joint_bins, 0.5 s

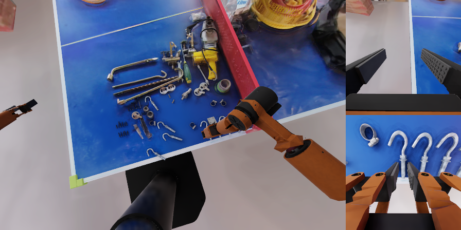R joints 98 -67 -119 -86 24 82 24, 214 -314 17, 0 0 -100, 0 -100 0, 19. L joints -79 -90 104 -101 16 46 -21, 534 384 147, 71 0 -71, 2 -100 2, 72. Torso joints 120. Base. Camera 195 -172 651, 23 -1 -97, -28 -96 -5

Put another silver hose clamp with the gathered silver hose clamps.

128 131 133 106 130 148 131 129 128 128 128 128 128 128 128 253 128 128 128 128
